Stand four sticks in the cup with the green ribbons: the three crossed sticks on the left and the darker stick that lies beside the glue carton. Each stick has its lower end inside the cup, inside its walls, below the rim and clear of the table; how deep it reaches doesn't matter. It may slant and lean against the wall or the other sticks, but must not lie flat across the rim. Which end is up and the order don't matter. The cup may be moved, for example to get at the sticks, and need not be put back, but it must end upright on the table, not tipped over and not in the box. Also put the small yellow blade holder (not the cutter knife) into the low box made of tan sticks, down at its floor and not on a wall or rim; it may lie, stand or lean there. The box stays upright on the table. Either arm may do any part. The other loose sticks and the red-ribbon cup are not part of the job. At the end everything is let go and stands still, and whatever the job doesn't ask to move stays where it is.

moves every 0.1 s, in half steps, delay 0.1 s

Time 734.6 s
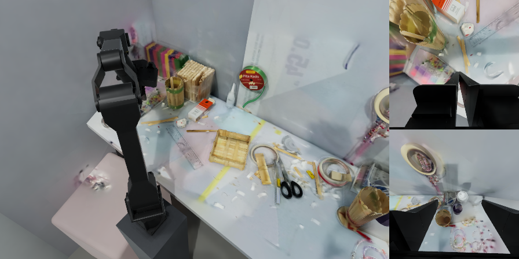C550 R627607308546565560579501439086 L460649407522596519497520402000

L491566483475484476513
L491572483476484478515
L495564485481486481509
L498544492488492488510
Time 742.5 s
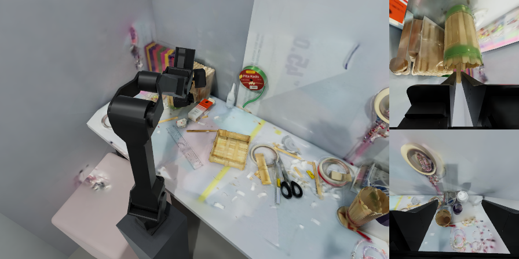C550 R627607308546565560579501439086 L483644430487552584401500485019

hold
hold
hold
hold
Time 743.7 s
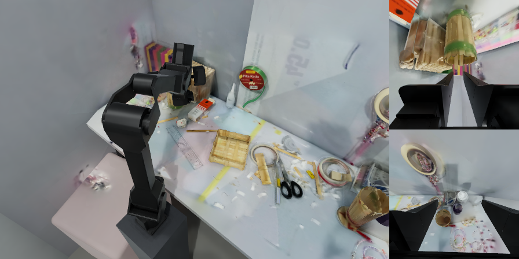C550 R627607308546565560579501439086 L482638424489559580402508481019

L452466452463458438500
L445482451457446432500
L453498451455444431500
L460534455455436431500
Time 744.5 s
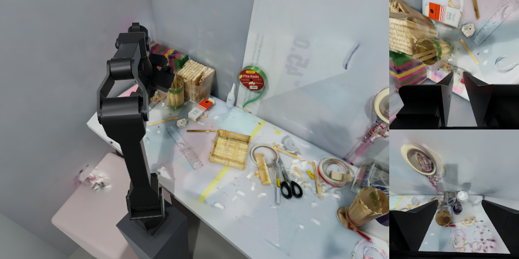C550 R627607308546565560579501439086 L468648407513594531482533407019

L483592471459434452500
L486572477466446463500
L491560480472456469500
L493536489482472480500
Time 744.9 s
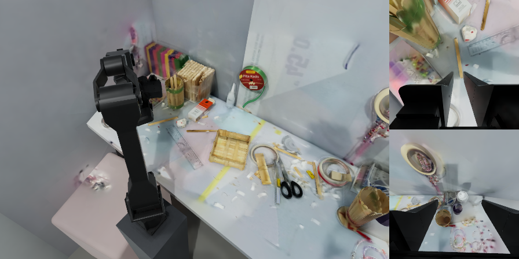C550 R627607308546565560579501439086 L465663403530594516527507404019

L498524492488482488500
L499510497496492495500
L501504498
hold
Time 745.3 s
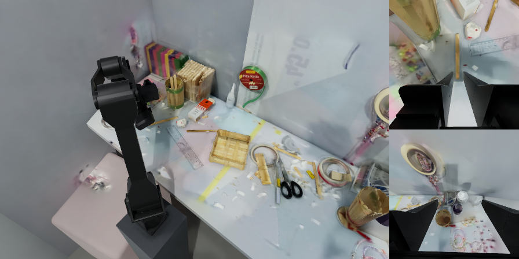C550 R627607308546565560579501439086 L464666402534593514535501406019

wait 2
L502514501
L505526503
L503530502
L502528501
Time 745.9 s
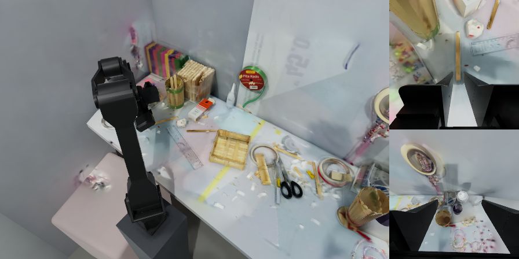C550 R627607308546565560579501439086 L465669402534593514534501406019

L500518500
L501512498
L501506498
hold
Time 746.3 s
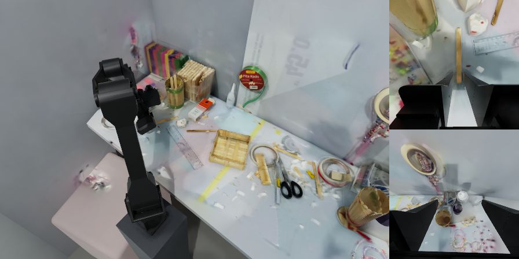C550 R627607308546565560579501439086 L465672403534593514535502406019

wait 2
L501502498500500500494
L501502498500500500494
L501502498498500499494
L501502498498500499493
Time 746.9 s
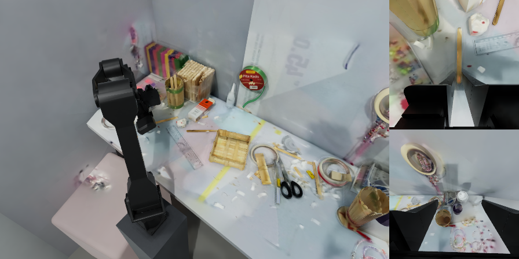C550 R627607308546565560579501439086 L465672403534593515535502406012

L500500500500500500495
L501502498500500500495
L500502496498500499495
L499500497498500499495
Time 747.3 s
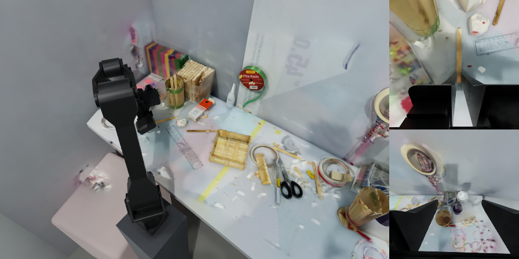C550 R627607308546565560579501439086 L465672403534593515535503406006

L498502499500500500495
L500486500500500500504
L500472500
L502438508508512510500
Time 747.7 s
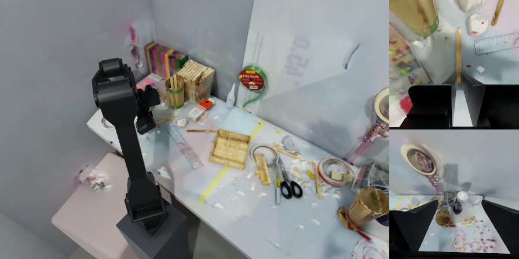C550 R627607308546565560579501439086 L465670402535593512535499406006

L505412515519526519500
L511390525531544530500
L514384527537554536500
L515376530539558540500
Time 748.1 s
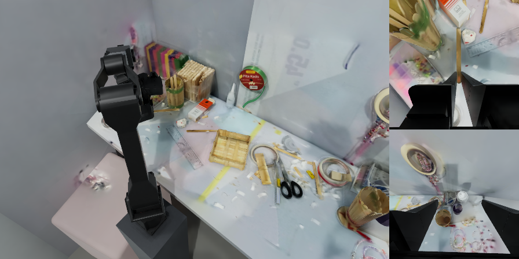C550 R627607308546565560579501439086 L467652405522595521507520402006

L515376530538556541500
L515378530537554543500
L516382531537554543500
L519398535537556548500
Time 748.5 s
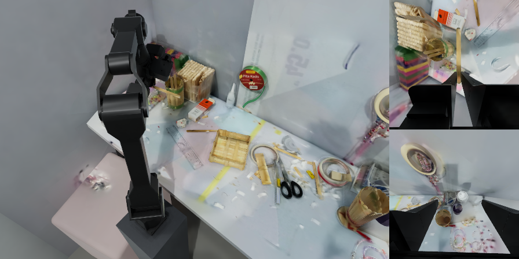C550 R627607308546565560579501439086 L469630411507592539462539416006

L523414539541556552500
L528438547541556560500
L532454552544556563500
L535474554541552564500
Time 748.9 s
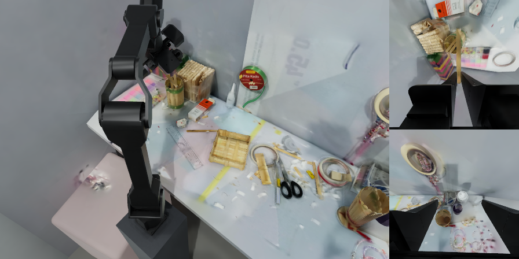C550 R627607308546565560579501439086 L474618420495578562419533451006

L535484554541544564500
L528490547534530556500
L522490537527522544500
L512490523517514529500
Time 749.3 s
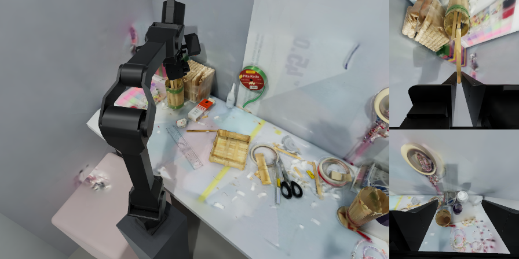C550 R627607308546565560579501439086 L479617429487557581402507479006

L510492515512508519500
L505494508508504507500
L502496501
L500494500
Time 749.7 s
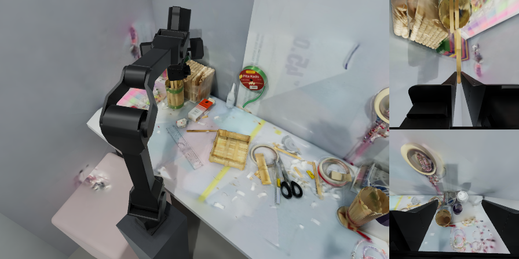C550 R627607308546565560579501439086 L480618431485552584401500483006

L500494500
L500492500
L500492500
L502494501
hold
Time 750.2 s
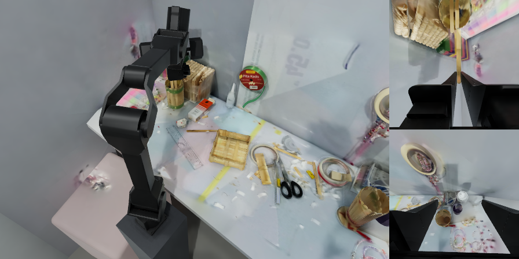C550 R627607308546565560579501439086 L480617431486552584401500483006

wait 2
L499512497
L500522496
L501544494
L502556492
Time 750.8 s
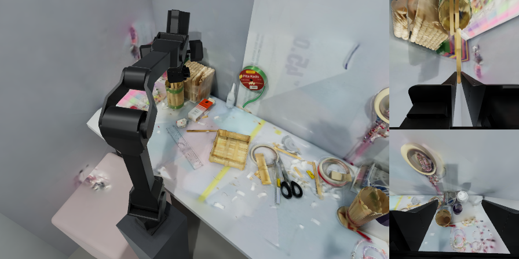C550 R627607308546565560579501439086 L480621431486552584401500483006

L502560492
L502560492
L501562491
L503562490
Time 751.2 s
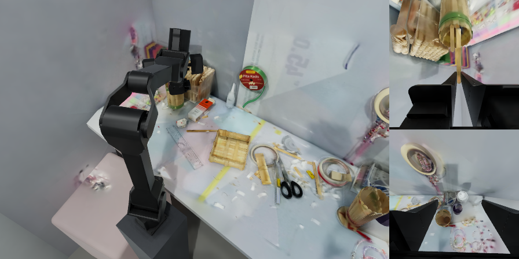C550 R627607308546565560579501439086 L480632429486551585401500484006

L503560490
L502558492
L500544493
L499530495
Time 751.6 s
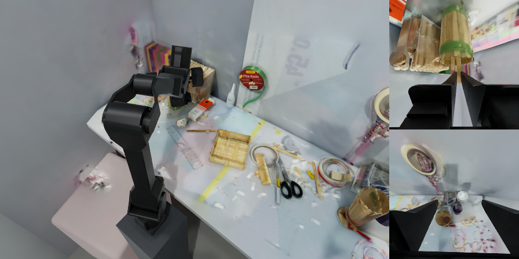C550 R627607308546565560579501439086 L481643427486551585401500484006

L499514497
L500506500
L500504500497498501515
L500502500497498501515
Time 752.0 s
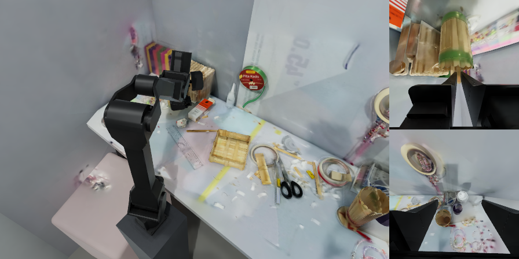C550 R627607308546565560579501439086 L481644427486552584401500483008

L500500500500500500513
hold
hold
hold
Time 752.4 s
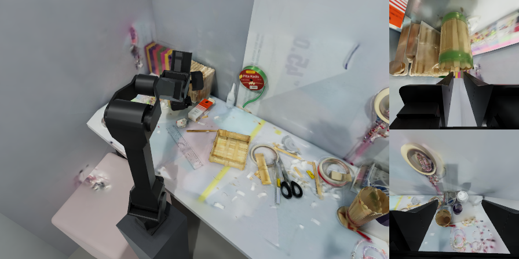C550 R627607308546565560579501439086 L481645427486552584401500483018

hold
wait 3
L502492492
L504482481498500496500
L515476460490500485500
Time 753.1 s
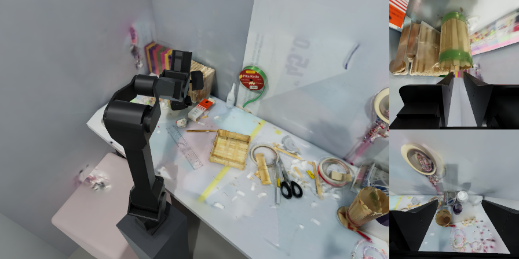C550 R627607308546565560579501439086 L481643426486552584401500483018

L525474447485500475500
L541480427473496456500
L553490415462492442500
L556504410452482436500
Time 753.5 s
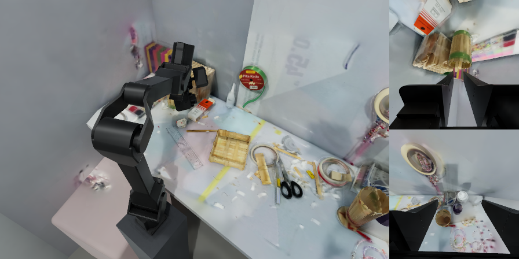C550 R627607308546565560579501439086 L489638412499568573406524477018

L553514415445472437500
L541532431442460442500
L532546447440452445500
L522568464437442450500
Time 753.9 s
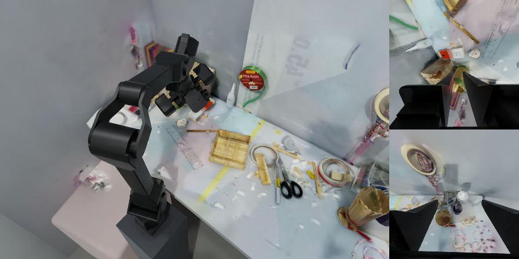C550 R627607308546565560579501439086 L498643397516588545431542442018

L514580476434436454500
L509582482436434459500
L508578486439438466500
L506562490450448475500
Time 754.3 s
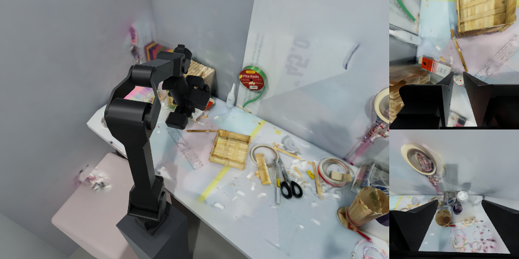C550 R627607308546565560579501439086 L501657394529595514477522405018

L504550493460458481500
L503532495473472486500
L502520497482482491500
L501508498492492498500
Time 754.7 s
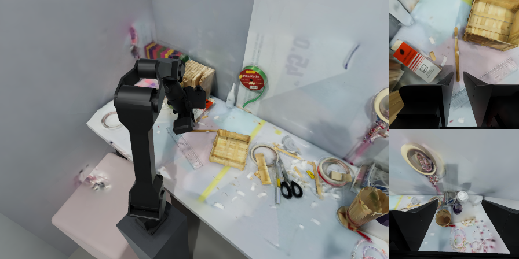C550 R627607308546565560579501439086 L502664393536593502500502400018

L501504498
hold
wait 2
L502512501
L504522500
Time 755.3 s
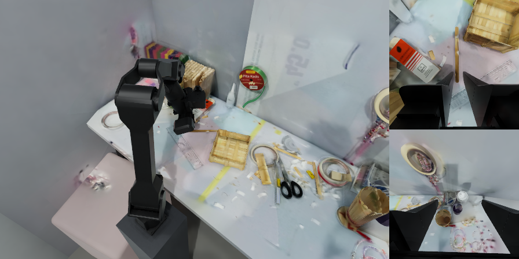C550 R627607308546565560579501439086 L502665393536593501501501400018

L506528501
L504530500500498500500
L503524499
L501516498
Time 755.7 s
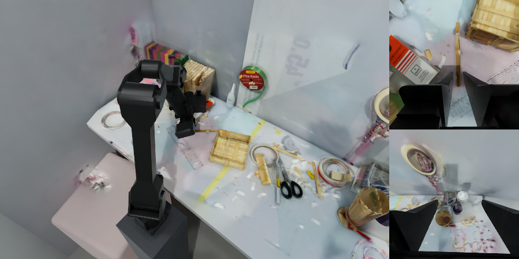C550 R627607308546565560579501439086 L503671393536593502501501400018

L500510500
L500508500
L500504500
hold
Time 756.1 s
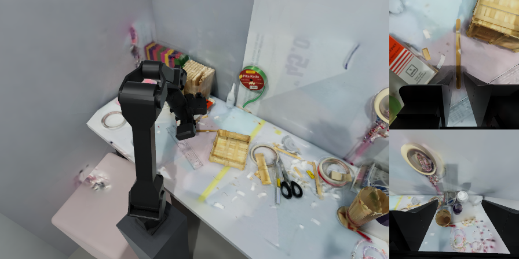C550 R627607308546565560579501439086 L503672393536593502501501400018

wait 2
L500502500500500500494
L500502500500500500494
L498502499500500500494
L499502497498500499493
L501502498500500500495
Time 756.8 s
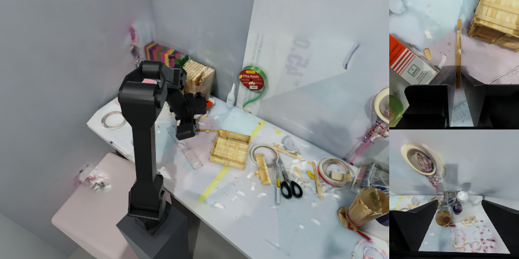C550 R627607308546565560579501439086 L503672394537593503502502400007

L501502498500500500495
L499502497498500499495
L499500497500500500495
L500500500500500500495
